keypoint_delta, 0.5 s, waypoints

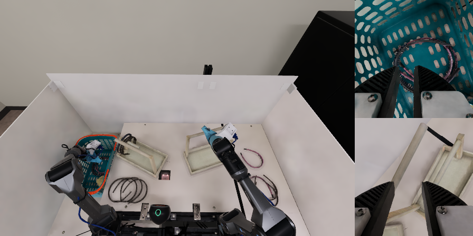R 185 640 402, 9 74 67, 70 43 -57, 39. L -546 947 420, -4 96 29, 90 16 -40, 19. Camera 923, 1 77 64, 100 -1 0

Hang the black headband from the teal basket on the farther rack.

R544509578564510485512513463 L472533540506503475540503502
